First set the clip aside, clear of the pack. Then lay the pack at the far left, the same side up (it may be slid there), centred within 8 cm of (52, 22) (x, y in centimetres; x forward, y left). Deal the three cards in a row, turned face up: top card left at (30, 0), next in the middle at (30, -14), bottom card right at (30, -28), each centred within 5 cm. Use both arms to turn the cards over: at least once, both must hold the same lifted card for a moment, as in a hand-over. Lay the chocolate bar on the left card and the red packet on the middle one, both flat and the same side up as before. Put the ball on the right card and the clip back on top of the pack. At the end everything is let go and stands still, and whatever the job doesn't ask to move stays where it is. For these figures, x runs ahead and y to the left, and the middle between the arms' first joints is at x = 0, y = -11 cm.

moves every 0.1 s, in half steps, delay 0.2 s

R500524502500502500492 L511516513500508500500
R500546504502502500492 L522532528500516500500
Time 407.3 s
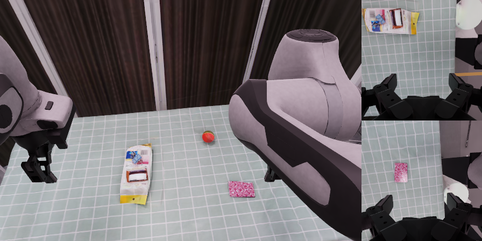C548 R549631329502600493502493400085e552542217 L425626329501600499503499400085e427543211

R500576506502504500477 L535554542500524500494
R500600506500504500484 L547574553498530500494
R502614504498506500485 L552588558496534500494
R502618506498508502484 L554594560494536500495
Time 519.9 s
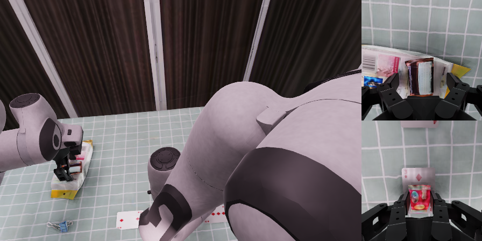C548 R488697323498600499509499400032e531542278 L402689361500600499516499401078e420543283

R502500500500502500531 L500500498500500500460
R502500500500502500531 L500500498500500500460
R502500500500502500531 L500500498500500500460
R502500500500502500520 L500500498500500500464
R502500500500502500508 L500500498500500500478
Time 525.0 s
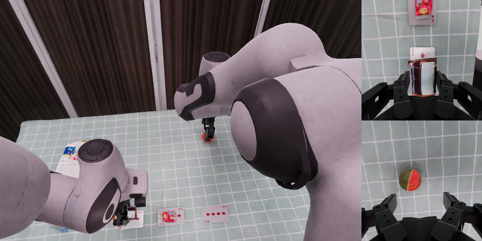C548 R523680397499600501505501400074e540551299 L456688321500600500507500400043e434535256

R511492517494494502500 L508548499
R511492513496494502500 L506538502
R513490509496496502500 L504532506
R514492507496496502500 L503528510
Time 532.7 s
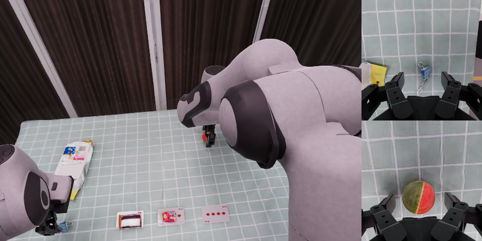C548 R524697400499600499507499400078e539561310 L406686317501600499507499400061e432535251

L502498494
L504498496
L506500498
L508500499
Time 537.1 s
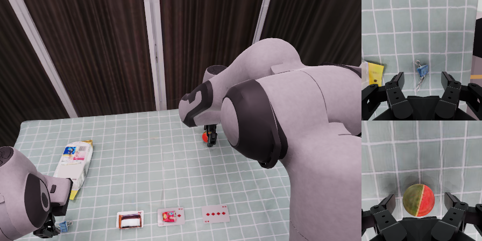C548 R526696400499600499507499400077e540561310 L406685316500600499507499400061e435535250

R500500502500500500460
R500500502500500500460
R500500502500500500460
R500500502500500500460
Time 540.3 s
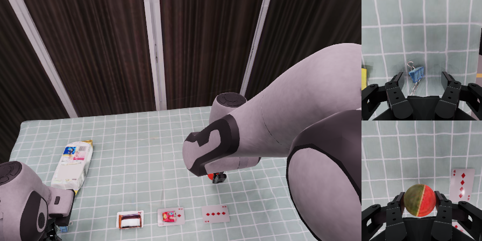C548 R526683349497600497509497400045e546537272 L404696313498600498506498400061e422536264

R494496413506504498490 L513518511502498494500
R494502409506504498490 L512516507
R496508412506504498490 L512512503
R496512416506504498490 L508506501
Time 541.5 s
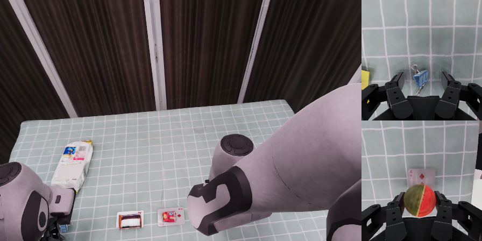C548 R526690326498600499508500400045e547535264 L405698315500600499507499400061e419537267

R488534493 L506502496
R486532495 L506502496
R486530495 L504502496
R486524497 L504500496
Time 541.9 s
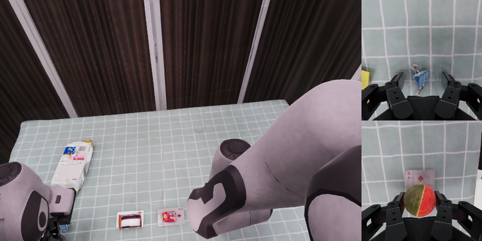C548 R526693326498600499507499400045e545536268 L405698315500600499507499400061e419537267

R486518497
R486514499
R486512501
R486512501
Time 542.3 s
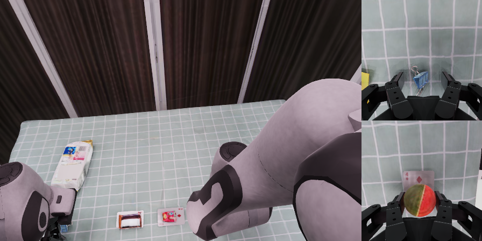C548 R526695325498600499507499400045e545537270 L406698315501600499506499400061e419537267

R486512501
R486512501
R486512501
R486512501
R488510499
R492510499
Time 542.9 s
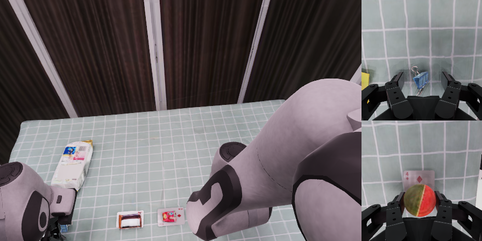C548 R526695325498600500507500400045e544537271 L406698315501600499507499400061e419537267

R496506500
hold
hold
hold
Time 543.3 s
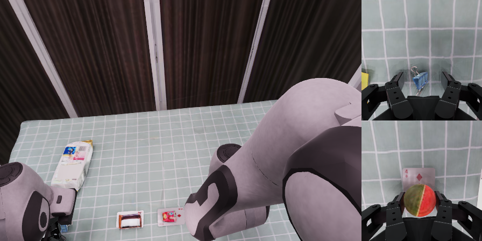C548 R525696325498600499508499400045e543538273 L406698315501600499508499400061e419537267

hold
hold
hold
hold
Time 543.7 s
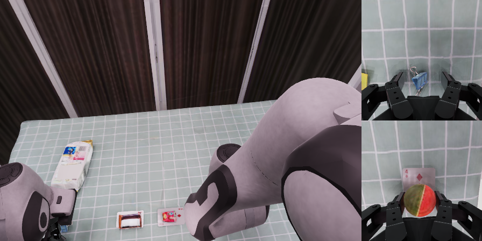C548 R525696325498600499507499400045e543538273 L406698315501600499507499400061e419537267

hold
hold
hold
hold
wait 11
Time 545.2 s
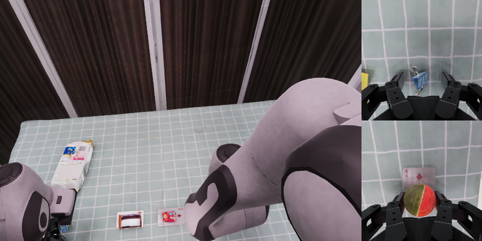C548 R525696325498600499506500400045e543538273 L406698315501600499507499400061e419537267

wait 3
L500502502
L498502504
L498502506
L498502506
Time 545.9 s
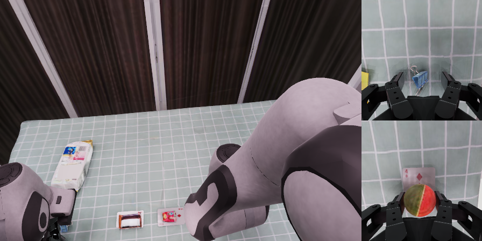C548 R525696325498600499506500400045e543538273 L406698315500600499507499400061e419537267

L498502506
L498502506
L497502508
L497502508
L497502508
L499502508
L499502508
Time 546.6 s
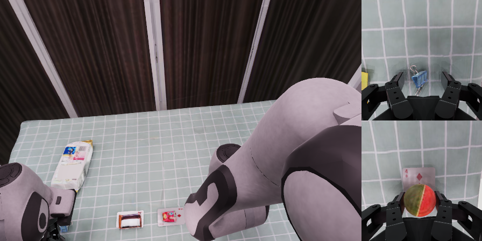C548 R525696325498600499506500400045e543538273 L405698315500600499506499400061e419537267

L499502508
L499502508
L501502508
L501502508
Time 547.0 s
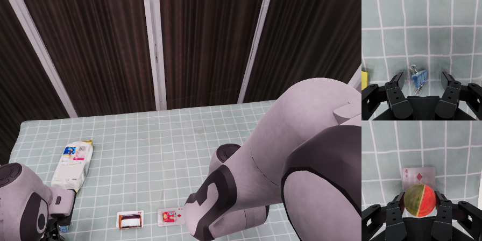C548 R525696325498600499506500400045e543538273 L405698314500600499507499400061e419537267

L501502512
L501502516
L501502516
L501502516
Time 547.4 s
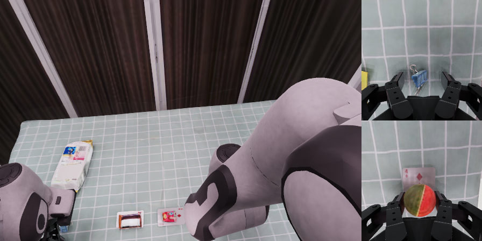C548 R525696325498600499506500400045e543538273 L405698315500600499507499400061e419537267

L503502512
L503504510
L503504508
L503504508
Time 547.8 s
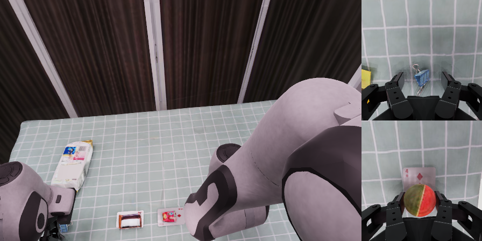C548 R525696325498600500507500400045e543538273 L405698316499600500507500400061e419537267

L503504508
L503504508
L503504508
L504504506
L504506504
L504506502
L504506500
L504506500
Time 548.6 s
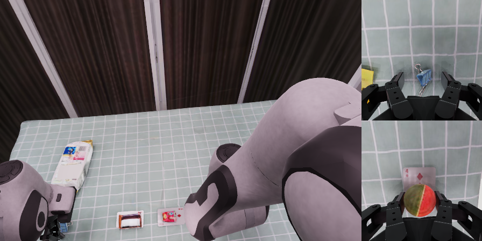C548 R525696325498600500507500400045e543538273 L405697317499600500507500400061e419537267

L504506500
L504506500
L504506500
L504506500
L504506500
L502506500
L502506500
L502504500
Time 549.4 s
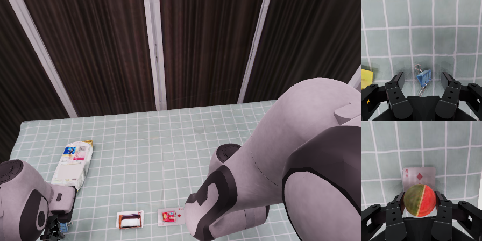C548 R525696325498600500507500400045e543538273 L405698316500600499507499400061e419537267

hold
hold
hold
hold
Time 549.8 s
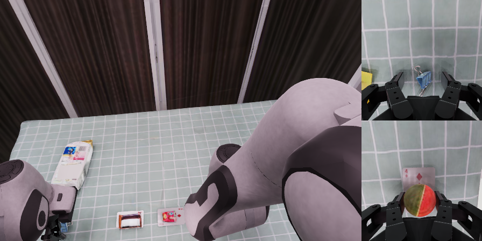C548 R525696325498600499507500400045e543538273 L405698316500600499507499400061e418538268

R500500500500500500531 L498500502500500500460
R500500500500500500531 L498500502500500500460
R500500500500500500531 L498500500500500500460
R500500500500500500524 L498500500500500500460
R500500500500500500511 L498500498500500500468
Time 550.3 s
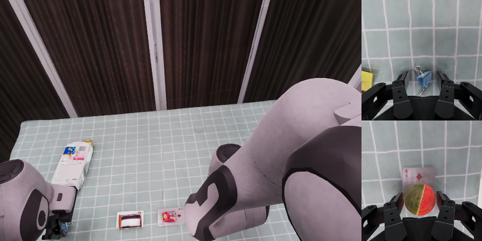C548 R525696325498600500507500400066e543538273 L405698317500600499507499400032e418538268

L498500498500500500479
L498500498500500500485
L498500498500500500485
L498500498500500500485
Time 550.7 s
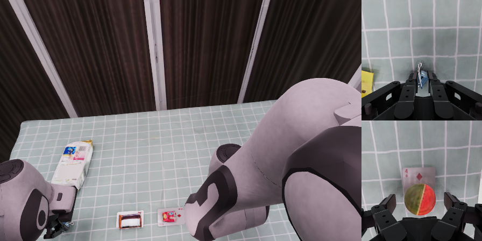C548 R525696325498600500507500400076e543538273 L405698317500600499507499400015e418538268

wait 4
L500476498
L500450498
R500486500 L500420502e613480397
R500474500 L499392508502504506490
R500462500 L495372514503504508490
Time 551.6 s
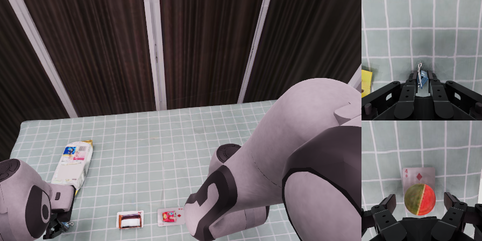C548 R525696325498600500507500400076e544537272 L406697316504600497509497400015e423537264

R502466500 L491394507505504510490
R504450500 L490406523507492509490
R506436498 L491422540506480506490
R514418503 L496444554504468504490
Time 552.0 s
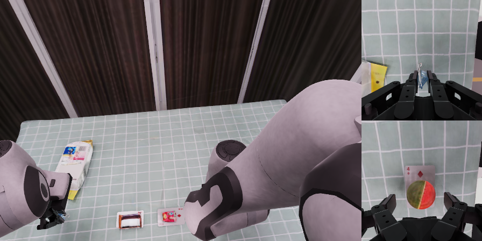C548 R524692326498600500507500400076e546536265 L406683319502600497508497400015e435535252

R521404509 L499462568502464502490
R529398514 L497476568502464502490
R533396518 L495488574500462502490
R535396520 L492500582498458502490
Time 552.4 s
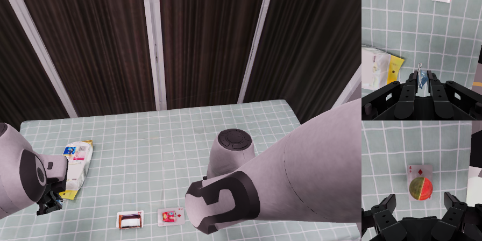C548 R525680326499600499507499400076e551535252 L406675328501600500524500403015e438535249

R529416520 L493506572496464500490
R521434519 L496508582496464500490
R517452517 L496508590496460498490
R513470515496494500500 L497506576498468500490
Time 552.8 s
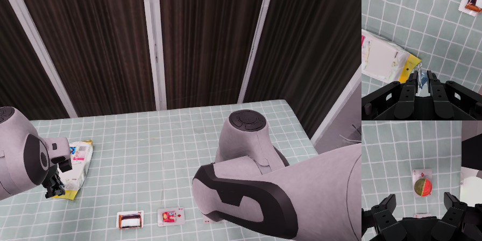C548 R529667328499600500504501400076e556536237 L405675338500600500542500409015e434535255

R511482513496494500500 L498504584498466498490
R509490513496494500500 L498504588498462498490
R507492513498494500500 L499502574498468500490
R507494511498494502500 L498502582498466500490
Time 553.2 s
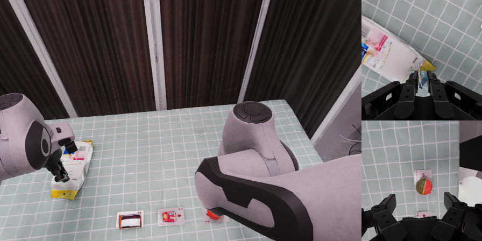C548 R530664328499600500504500400076e557536233 L404675349501600500559500419015e426536264

R505494512498494502500 L500502588498462500490
R505494512498494502500 L499500574498468500490
R505494510498494502500 L501506578498466498490
R505494510 L501510576498464498490
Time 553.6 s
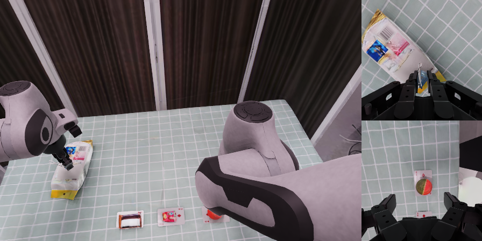C548 R530664328499600500505500400076e557536233 L404675361501600500573500431015e418539271

R505494510 L500510560498472500490
R505494510 L503522548500482502490
R505494510 L504532534500490502490
R503494510 L504534526500494502490
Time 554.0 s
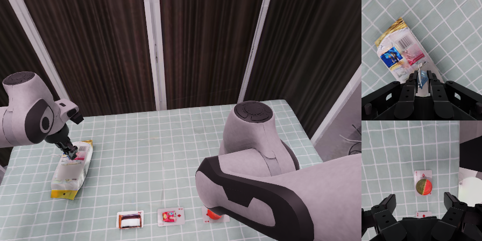C548 R530664328499600500506500400076e557536233 L404677369502600500582498443015e411542277

R501496508 L504530524
R498498506 L502524524
R496502502 L503520522
R496502502 L503516518504500504490
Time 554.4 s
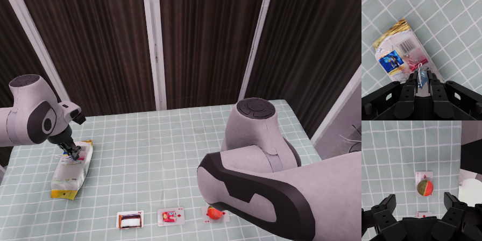C548 R531663329499600500507500400076e557536233 L404682370503600498584496446015e407545281

R496504502 L505514516504500504490
R496504502 L505510516504500504490
R496504502 L505508516506502504490
R496504502 L503508518506502504490
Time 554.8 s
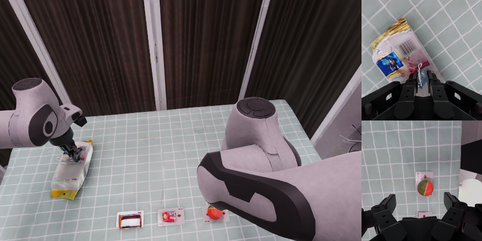C548 R531663329499600500507500400076e557536233 L404685370503600497584496446015e405546283

R496504502 L503504518506502504490
R496504502 L503502516504500504490
R496504502 L503498516504500504490
R496504502 L503496516506500504490
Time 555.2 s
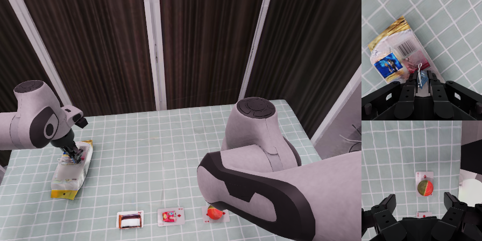C548 R531663329499600500508500400076e557536233 L404687371504600497584496446015e405547284

R496504502 L503494516506502506490
R496504500 L503494516506502506490
R496504500 L505494514504502504490
R496502500 L505494514504500504490
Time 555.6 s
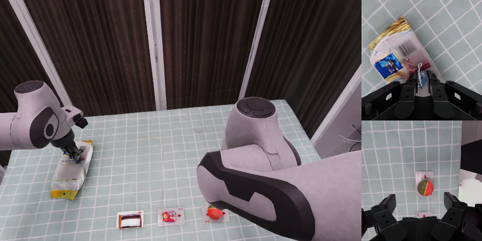C548 R531663329498600500508500400076e557536233 L404687371503600498584496446015e404547285

L503494514504500504490
L503494514504500504490
L503494514504502504490
L503494514504502504490
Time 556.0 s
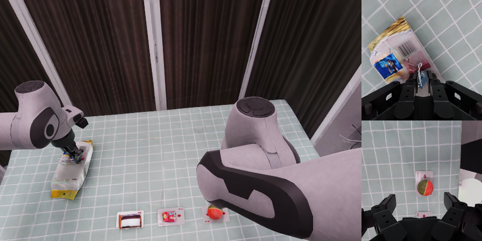C548 R531663329498600499507500400076e557536234 L404687371503600497584496446015e405547285

L505494514
L503496512
L501496510
L501496510
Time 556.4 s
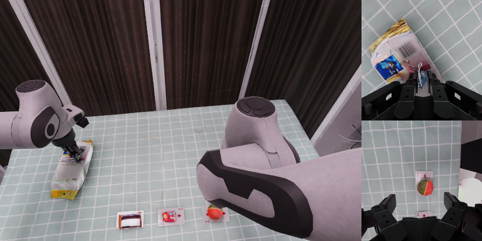C548 R531663329498600499507500400076e557536234 L404687371503600498584497446015e405547285

L501496508
L501496510
L501496508
L501496508
L501496508
L501496508
L501496508
L501496508
L502498506
